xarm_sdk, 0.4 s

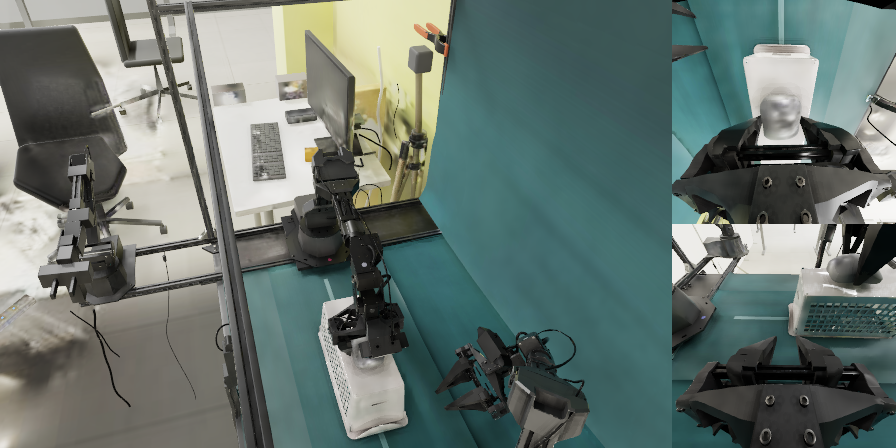R 108 -147 91, -90 0 -44, 0 100 0, 33. L -24 -19 144, 1 0 -100, -100 1 -1, 66. Camera -261 -604 1009, 22 74 -64, 96 -28 0
right.set_servo_cartesian([108.3, -146.8, 90.7, -179.6, -63.9, 179.5])
right.set_gripper_position(391)
left.set_servo_cartesian([-24.0, -18.5, 144.2, -179.3, 0.0, -90.6])
left.set_gripper_position(781)

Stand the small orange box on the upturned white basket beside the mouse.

right.set_servo_cartesian([108.0, -146.9, 90.5, -179.5, -63.9, 179.4])
right.set_gripper_position(394)
left.set_servo_cartesian([-21.3, -16.1, 144.1, -179.1, 0.5, -90.1])
left.set_gripper_position(850)
